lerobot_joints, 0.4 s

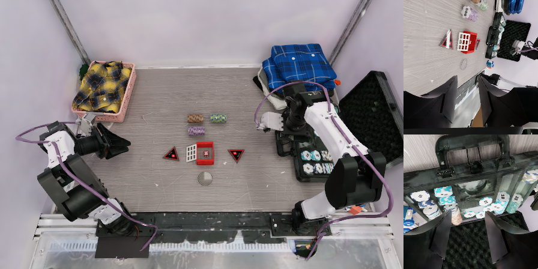R joints 9 86 73 -67 8 -76, 291 -317 144, 18 -10 -98, 98 -9 19, 49. L joints 37 83 55 -63 63 8, 244 304 159, 53 -71 -46, 19 -44 88, 33. Camera -179 21 955, 50 2 -87, 0 -100 -2
{"right_j1.pos": 9.0, "right_j2.pos": 85.9, "right_j3.pos": 72.6, "right_j4.pos": -66.8, "right_j5.pos": 7.8, "right_j6.pos": -76.0, "right_grip.pos": 55, "left_j1.pos": 37.2, "left_j2.pos": 83.1, "left_j3.pos": 54.8, "left_j4.pos": -63.0, "left_j5.pos": 62.6, "left_j6.pos": 8.1, "left_grip.pos": 37}

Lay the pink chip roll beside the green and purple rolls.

{"right_j1.pos": -14.3, "right_j2.pos": 87.4, "right_j3.pos": 69.6, "right_j4.pos": -69.0, "right_j5.pos": 8.7, "right_j6.pos": -102.4, "right_grip.pos": 54, "left_j1.pos": 37.2, "left_j2.pos": 83.1, "left_j3.pos": 54.8, "left_j4.pos": -63.0, "left_j5.pos": 62.6, "left_j6.pos": 8.1, "left_grip.pos": 38}
